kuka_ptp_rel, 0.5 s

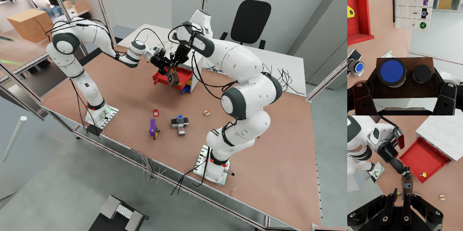R joints 29 -12 18 -109 25 110 -2, 305 -47 474, -9 40 -91, 67 -65 -36, 24. L joints -23 -7 -20 -131 -93 131 22, 341 -8 379, -11 -92 -38, 6 -38 92, 73. Camera -466 -403 1069, 53 25 -81, 43 -90 0

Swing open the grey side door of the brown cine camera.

R: PTP_REL {A1 0.03, A2 -0.12, A3 0.00, A4 -0.15, A5 0.09, A6 0.06, A7 -0.13}
R: GRIP(24.3)
L: GRIP(32.9)
